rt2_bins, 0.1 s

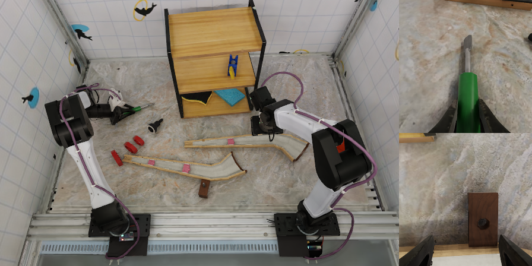R 340 -204 57, 35 -10 -93, 1 -99 11, 60. L 464 324 12, 33 -80 -50, -93 -38 -1, 18. Camera -179 5 951, 49 3 -87, 0 -100 -4

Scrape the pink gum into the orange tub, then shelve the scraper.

0 123 137 132 129 125 125 95 128 128 132 128 128 128 244
